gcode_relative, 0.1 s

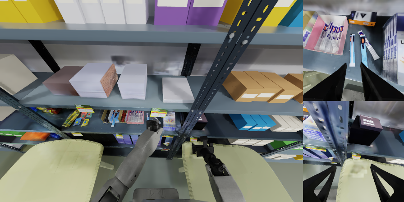R 413 -296 115, 79 -8 -61, 2 -99 16, 89. L 598 56 100, 66 16 -73, 13 -99 -9, 35. Base. Camera 157 60 842, 69 -1 -73, 0 -100 1

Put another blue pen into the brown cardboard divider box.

T1 G91 G1 X0.0 Y0.0 Z0.0 A0.0 B0.0 C0.0 S90.0
T2 G91 G1 X0.6 Y-11.6 Z-12.6 A-0.6 B0.4 C-0.3 S36.2
